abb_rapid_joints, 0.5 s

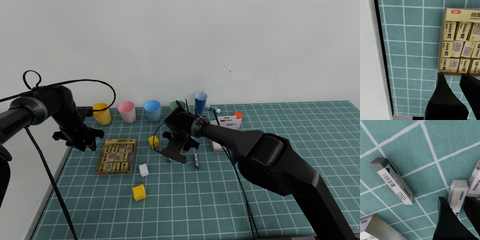R joints 45 141 -117 -11 66 -107, 388 25 20, 17 -9 -98, 42 91 -1, 30. L joints 8 100 -74 1 66 5, 336 352 122, 1 1 -100, 4 -100 -1, 28. Camera 25 49 603, 66 -3 -75, -3 -100 1
T_ROB_R: MoveAbsJ [44.6,141.1,-117.0,-11.4,66.0,-107.1], vmax, fine, tool0;
T_ROB_R: g_MoveTo 29.7;
T_ROB_L: MoveAbsJ [8.1,99.6,-74.3,1.3,66.2,4.9], vmax, fine, tool0;
T_ROB_L: g_MoveTo 28.3;

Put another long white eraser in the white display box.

T_ROB_R: MoveAbsJ [44.2,141.0,-116.2,-11.5,64.4,-107.5], vmax, fine, tool0;
T_ROB_R: g_MoveTo 30.5;
T_ROB_L: g_MoveTo 27.5;
